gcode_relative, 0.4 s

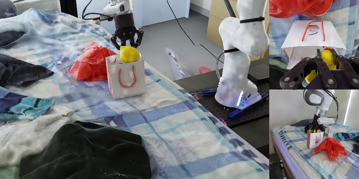R 500 -60 161, -4 32 -95, -100 6 6, 29. Camera 921 942 735, -33 -76 -56, -92 40 1

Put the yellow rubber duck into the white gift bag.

G91 G1 X0.0 Y0.0 Z-0.1 A0.2 B-0.1 C-0.2 S0.3
